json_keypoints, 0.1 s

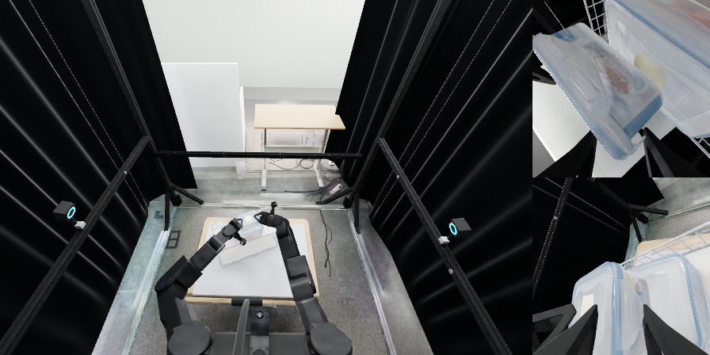R 651 28 354, 48 76 -43, 23 -59 -77, 40. L 617 133 349, 80 -37 -47, -20 58 -79, 43. Camera -80 -1 1412, 71 -1 -71, 0 -100 2
{"right": {"points": [593.9, -63.1, 406.5, 644.3, 46.1, 377.6, 658.4, 10.9, 331.3]}, "left": {"points": [520.1, 177.1, 405.2, 610.5, 150.9, 324.4, 622.8, 114.8, 374.2]}}

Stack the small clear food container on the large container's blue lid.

{"right": {"points": [615.0, -47.3, 394.1, 661.9, 62.0, 362.4, 674.0, 30.5, 319.2]}, "left": {"points": [533.7, 187.9, 399.4, 625.5, 162.5, 321.1, 637.7, 131.1, 365.5]}}
